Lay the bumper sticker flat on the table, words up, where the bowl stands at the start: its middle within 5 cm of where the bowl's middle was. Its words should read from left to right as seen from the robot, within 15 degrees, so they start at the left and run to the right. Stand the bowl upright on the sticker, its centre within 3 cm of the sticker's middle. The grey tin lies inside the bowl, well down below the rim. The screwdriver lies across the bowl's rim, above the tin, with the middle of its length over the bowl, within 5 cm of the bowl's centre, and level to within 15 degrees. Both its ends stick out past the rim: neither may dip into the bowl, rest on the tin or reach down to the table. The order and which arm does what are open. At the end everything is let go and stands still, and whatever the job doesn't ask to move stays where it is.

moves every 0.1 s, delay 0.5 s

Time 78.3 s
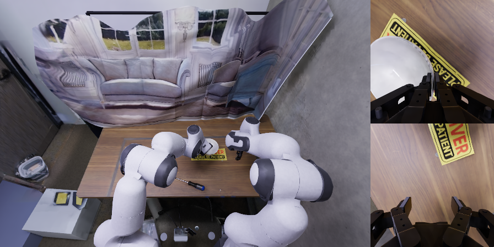C547 R591750408500600500532501595065e581623309 L534764423522596518429529436005e471641329

R498501502 L502499504
R499501503 L502498504
R499501503 L502499504
R499501502 L502499504
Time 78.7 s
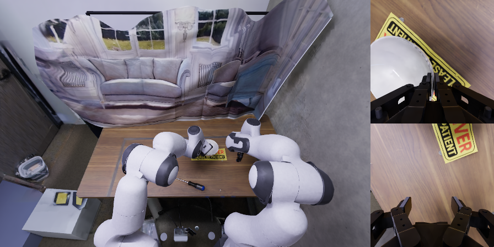C547 R591749405500600500533500594065e579622307 L534766423522596517429528436005e471642331

R500501502 L502500503
R500501502 L501500502
R500501502
R500501502
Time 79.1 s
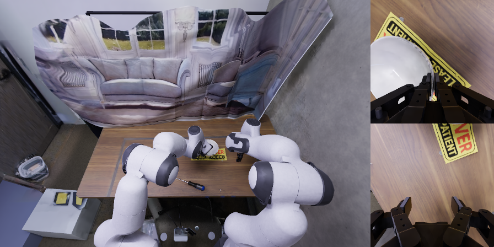C547 R591749405500600500533500594065e579622307 L534766423521596518429528436005e471642331

R500501502
R500501502
R500501502 L502507494
R500501503 L504515489
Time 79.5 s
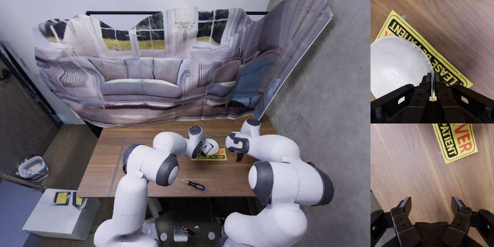C547 R591749405500600500533500594065e579622307 L535766424521596519429528436005e472643331

R500500502 L504521489
L502524489
L499517492
L496510495
L495503497
L495500497
L495500496500500501527
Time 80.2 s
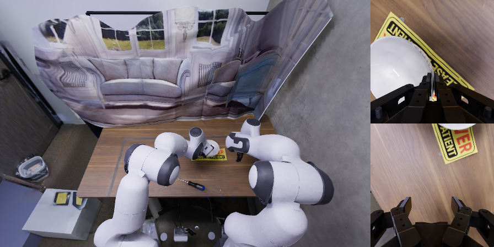C547 R591749406499600500533500594065e579622307 L536769423521596519429529436005e473644332

L495499496500500501527
L495499496500500501524
L496500495499500501515
L493487492499500501505
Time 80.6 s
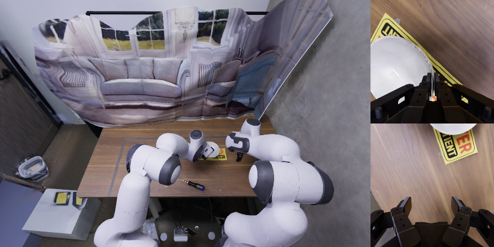C547 R591749406499600500533500594065e580622307 L537773422522596519429529436005e474646334

L490475489
L485462486498497501540
L480453483496493501540
L476453481494491501540
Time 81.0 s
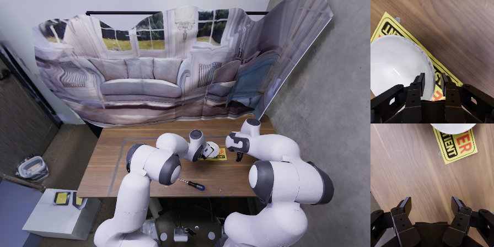C547 R591749406499600500533500594065e580622307 L537773423522596520429529436029e473645333

R492501496 L465461482492488501540
R485502492 L455471483491485500534
R479504488 L450480484490484500525
R470505482 L446490486491484500515
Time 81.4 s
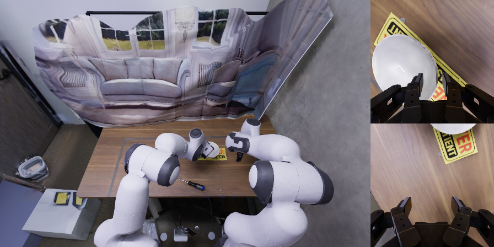C547 R591749406499600500533500594065e580622307 L536767423522595521430530435037e472643331

R464505478 L446496487491485500506
R461504475 L447500487491485500500
R470501479502502498500 L462501487492489499500
R470501477502502498500 L463500487493489499500
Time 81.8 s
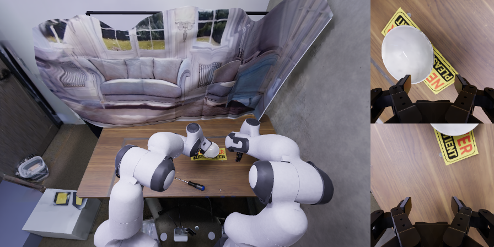C547 R589750406499600500532501595065e579622307 L528755421519596520438528427074e468635324

R469501476502502498500 L462500488493489499500
R464503474502502498500 L456500489492487499500
R472502478502502498500 L464500489493490499500
R470502477502502498500 L462499489493489499500
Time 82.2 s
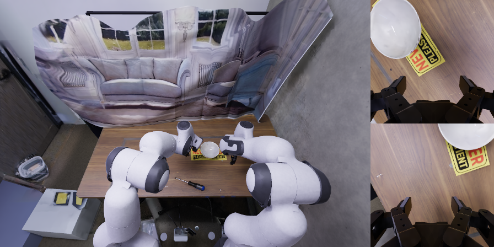C547 R579752401498600498531503595065e576621306 L513754421515597518450523417085e464632320

R469502477502502499500 L461500489493488499500
R465503475502502499500 L457500489492486499500
R473502479502502498500 L466499489493489498500
R472503478503502498500 L464499490493489498500
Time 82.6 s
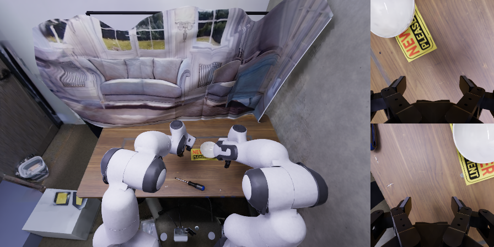C547 R570754396498600498531503595065e572620302 L501755421513598516459520411085e461630319

R470503477503503498500 L463500490494488498500
R465504475502503499500 L458500490493487499500
R473502479502502498500 L467500489494489499500
R472502479502502498500 L466500489494489498500
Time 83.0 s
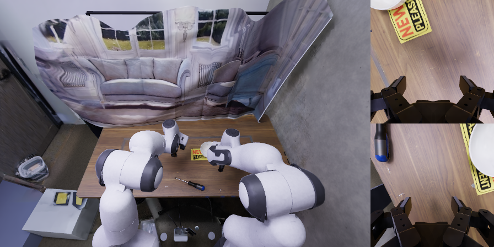C547 R560755390498600498531503595065e569620299 L489755421511598514470517406085e458629318

R471503479503502498500 L464500490494488498500
R466504477503502499500 L459500490493487498500
R474503480503502499500 L468500490494489498500
R474503480502502499500 L467499491494489498500
